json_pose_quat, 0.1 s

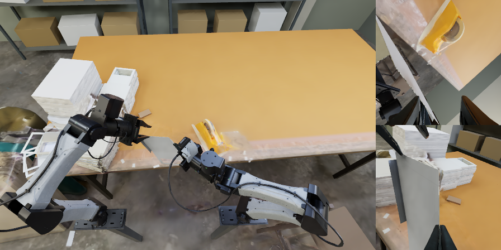R 208 -21 275, 70 70 -14, 72 -67 20, 1. L 246 90 324, 34 -63 -70, 77 -24 59, 36. Camera -157 -36 947, 57 -4 -82, -3 -100 3
{"right": {"position": [0.208, -0.021, 0.275], "rotation": [0.190, -0.666, -0.358, -0.626], "gripper": 0.001}, "left": {"position": [0.246, 0.090, 0.324], "rotation": [0.389, 0.788, 0.477, -0.020], "gripper": 0.036}}

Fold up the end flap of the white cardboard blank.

{"right": {"position": [0.218, -0.029, 0.270], "rotation": [0.150, -0.693, -0.295, -0.640], "gripper": 0.000}, "left": {"position": [0.247, 0.091, 0.326], "rotation": [0.382, 0.785, 0.487, -0.024]}}
